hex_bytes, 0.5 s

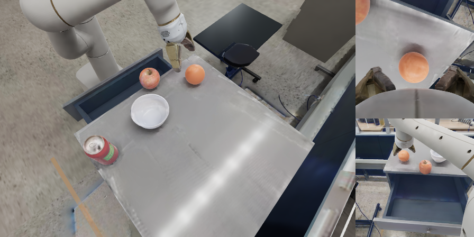R 34 455 484, 38 90 -20, 47 0 88, 111. Camera 545, 1 89 46, 100 -1 0

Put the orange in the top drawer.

7587D38157F37FC7ED597
